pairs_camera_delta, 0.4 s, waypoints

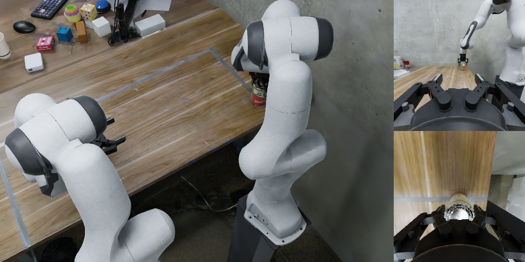R 264 -173 1600, 1 58 81, 54 68 -49, 76. L -275 -7 1345, 84 -44 31, 54 68 -49, 85. Camera 1264, 0 -59 -81

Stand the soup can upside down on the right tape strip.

R: position x=-1 y=-23 z=-33 rotation rx=+0.0 ry=+0.1 rz=+0.0 grip=+9 | L: position x=+0 y=+0 z=+0 rotation rx=-0.2 ry=-0.2 rz=+0.2 grip=-1
